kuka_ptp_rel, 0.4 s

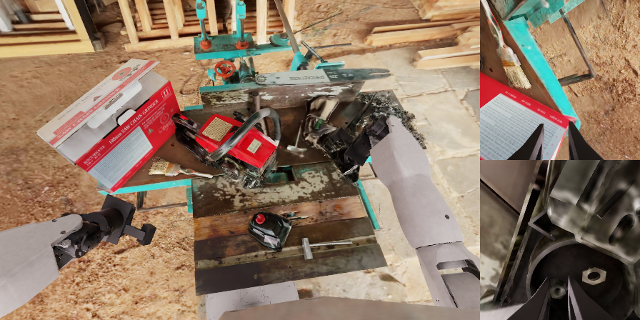R joints -5 -24 0 84 58 -45 85, 524 -391 22, 7 8 -99, 68 -73 -1, 15. L joints 39 85 -82 -127 -29 24 35, 390 328 154, 46 -9 -88, -76 48 -44, 21. Torso joints -38. Base. Head -8 61. Camera 168 54 788, 47 -6 -88, -13 -99 0

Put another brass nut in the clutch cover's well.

R: PTP_REL {A1 -0.52, A2 0.60, A3 -0.05, A4 -0.49, A5 0.19, A6 0.43, A7 -0.50}
R: GRIP(0.0)
L: GRIP(22.2)
